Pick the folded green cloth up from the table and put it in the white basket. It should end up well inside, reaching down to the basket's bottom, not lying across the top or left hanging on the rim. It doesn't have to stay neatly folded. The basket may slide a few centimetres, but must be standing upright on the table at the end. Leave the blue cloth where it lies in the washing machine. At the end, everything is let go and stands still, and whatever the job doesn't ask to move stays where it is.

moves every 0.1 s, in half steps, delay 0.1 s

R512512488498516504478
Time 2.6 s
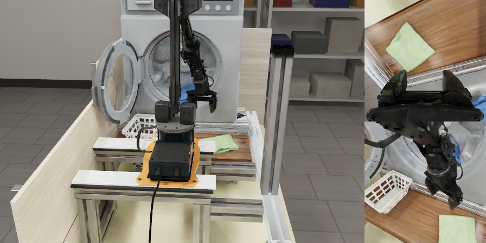C523 R516615538517597514411510544056

R525526472497530507478
R532530466497538512488
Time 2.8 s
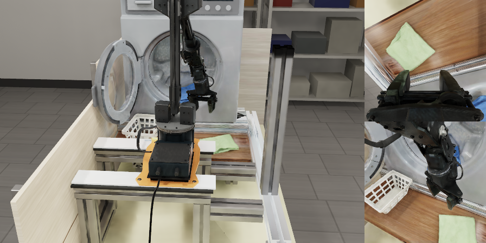C523 R517616538517598514413509548042

R533536460494540513500
R533538460495540511500
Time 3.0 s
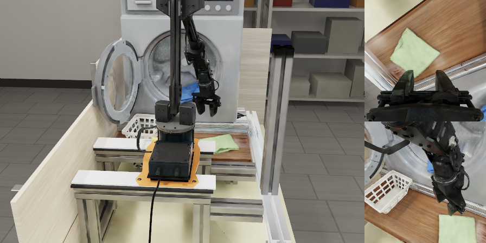C523 R520618535515598511420505559035

R532538462495540511500
R532538462494540513500
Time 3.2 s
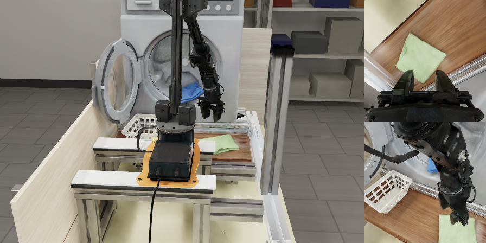C523 R523621532512599509428503569035

R532538462494540513500
R520526474497524507500
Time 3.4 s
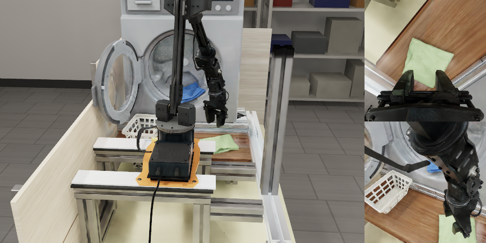C523 R526624529509599506439501579035

R516524479498518505500
R517528477497524507500
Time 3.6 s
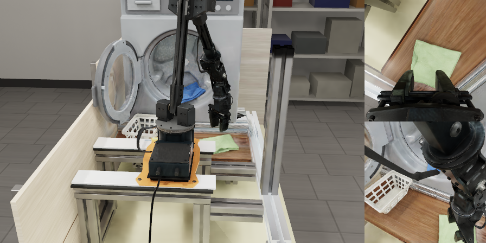C523 R528626528507600505445500584035

R517530475495524507500
R512518483498514504500
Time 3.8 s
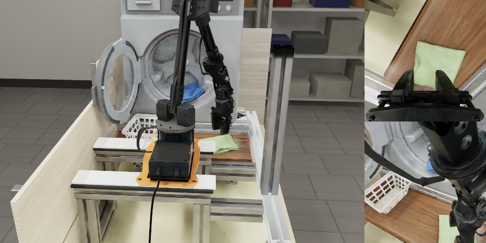C523 R529629526505600503451500587035

R507516488498512504500
R509518489498512504500
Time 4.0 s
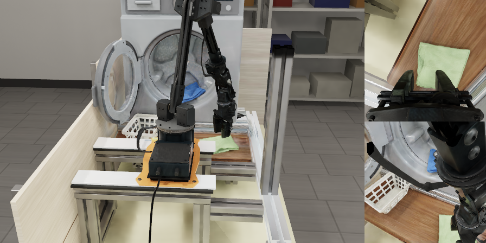C523 R530630524504600502456500590035

R508520486498514504500
R508518486498514504500
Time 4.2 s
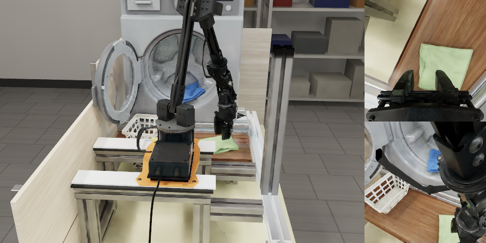C523 R530631524503600502458500591035

R508518486498512504500
R507518488498512504500
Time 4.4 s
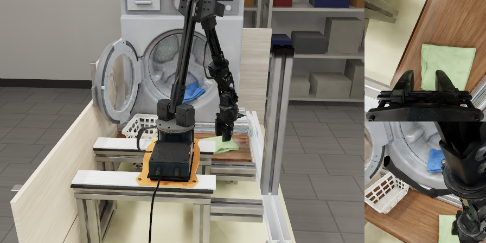C523 R531632522501600501463499593035

R508514491498510504500
R507510494
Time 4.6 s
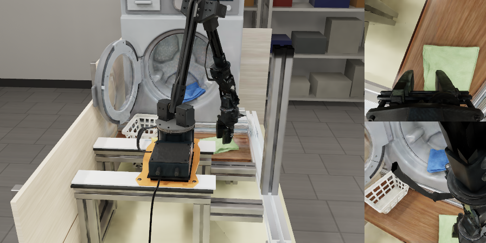C523 R531634522500600500466500594035

R504506495
R502506496
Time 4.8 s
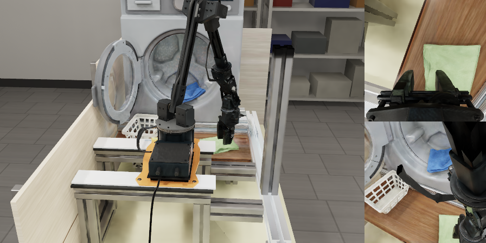C523 R532634521499600500468499595035

R502506496
R503504497
R503506497
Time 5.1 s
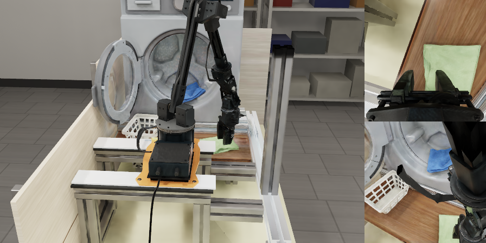C523 R532634521499600500468500595035

R504504500
hold
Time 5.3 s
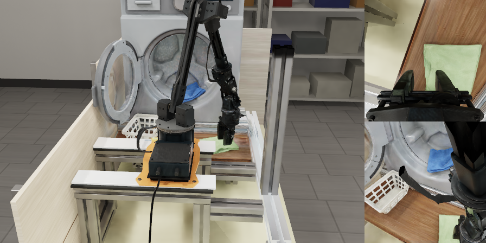C523 R532634521499600500468500595035

hold
hold
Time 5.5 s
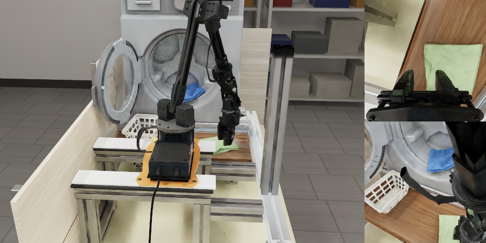C523 R532635521499600500469500595035

hold
R501512498
R500522500
R498524499
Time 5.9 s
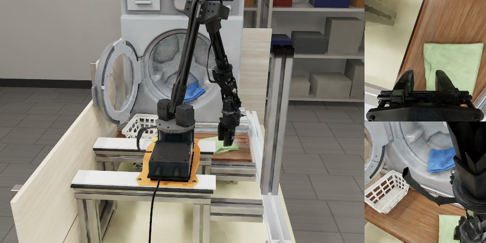C523 R532636521500600501470499595035

R499520497
R500516500
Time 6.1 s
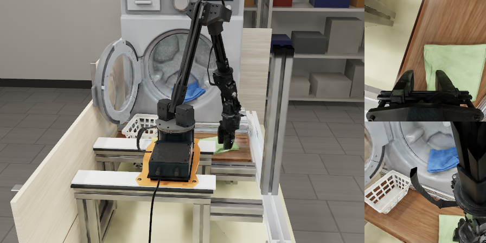C523 R532638521499600500470499595035

R500512500
R500512500
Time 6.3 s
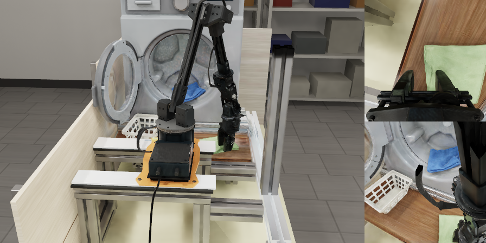C523 R532640521499600500470499595035

R498514499
R500514500
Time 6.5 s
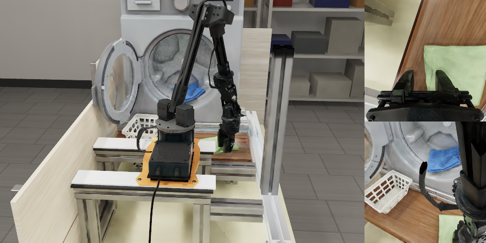C523 R532641521499600500470499595035

R500510500500500500465
R499508497498500499465
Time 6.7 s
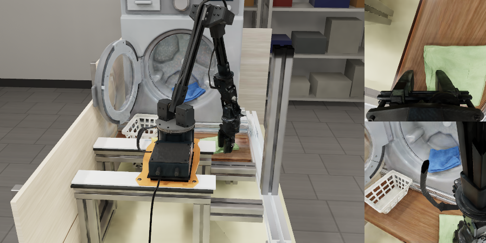C523 R533641522500600502470499595029

R497506492497500501478
R494506493497498503492
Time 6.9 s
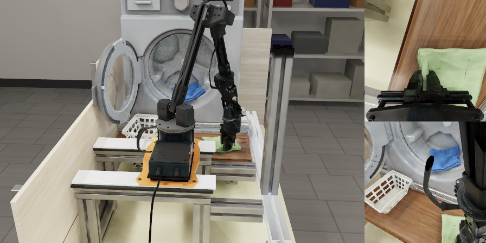C523 R534641522501600502470498595009

R493504495497498503492
R495504496497498501492
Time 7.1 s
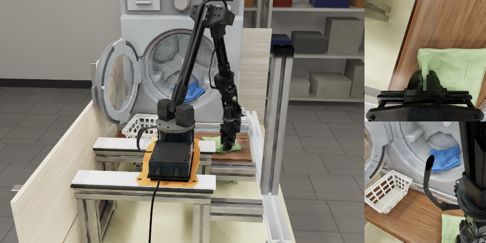C523 R534641522501600502470498595009

R495504496
R497504497
R497502497
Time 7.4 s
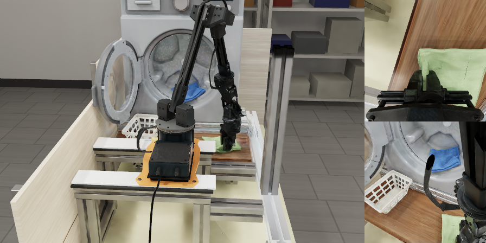C523 R534641522501600502469498595009

hold
R498454499
R497408501
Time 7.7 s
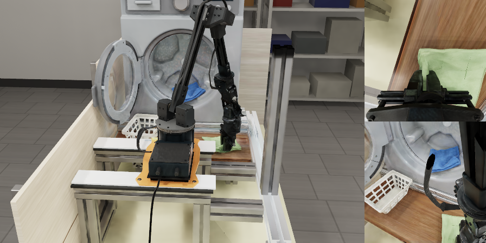C523 R533641522500600501469499595009

R497378503503504499492
R502372510507506494492
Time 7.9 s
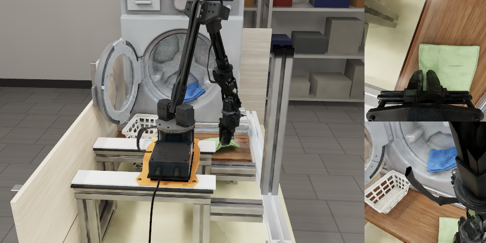C523 R532632521498600498470501595009

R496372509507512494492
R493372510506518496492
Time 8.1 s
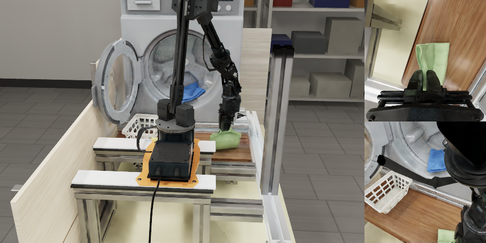C523 R531621520497600498474501596004

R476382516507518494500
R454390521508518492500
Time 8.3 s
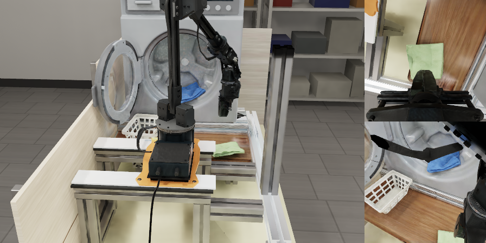C523 R529610520496600498482502598000

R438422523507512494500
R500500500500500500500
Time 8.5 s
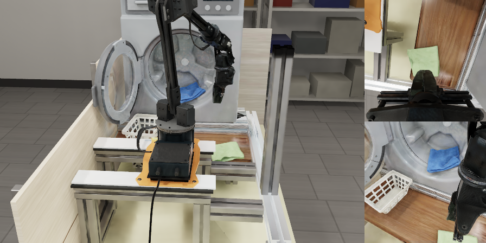C523 R524601522497600498489501599000

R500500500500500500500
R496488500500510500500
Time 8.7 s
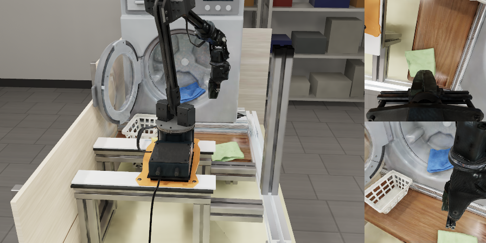C523 R523601523497600498489502599000

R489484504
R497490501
